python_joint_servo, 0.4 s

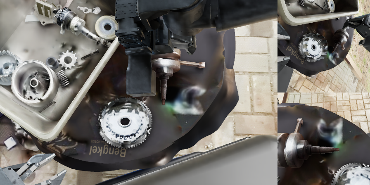R joints -73 -30 98 -102 18 5 98, 365 -113 90, -13 -35 -93, 32 87 -38, 107. L joints -14 105 -69 -145 41 -2 -7, 200 184 132, 26 -72 -64, -94 -34 0, 32. Camera 157 22 797, 20 -7 -98, -31 -95 0
right.servo_j([-1.266, -0.528, 1.713, -1.775, 0.316, 0.089, 1.710])
right.gripper.move(0.107)
left.servo_j([-0.244, 1.835, -1.207, -2.527, 0.715, -0.036, -0.128])
left.gripper.move(0.032)

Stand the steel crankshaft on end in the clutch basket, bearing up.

right.servo_j([-1.242, -0.502, 1.738, -1.720, 0.338, 0.073, 1.667])
